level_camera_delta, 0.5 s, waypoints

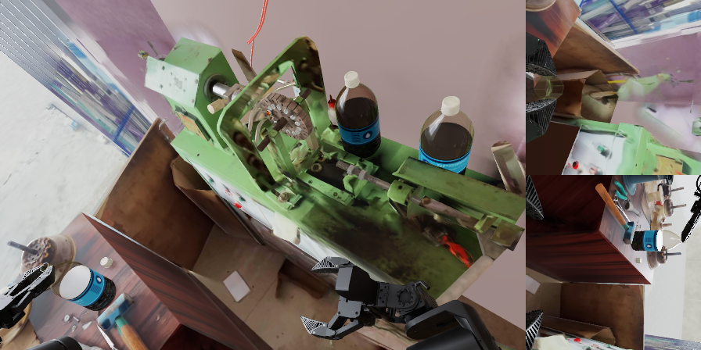R -152 763 204, -86 44 27, 30 1 95, 94. L -824 718 307, 13 50 86, 99 1 -15, 25. Camera 961, -25 80 55, 95 30 0

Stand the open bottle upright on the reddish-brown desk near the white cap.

R500500500500502500501 L501498497499501499532
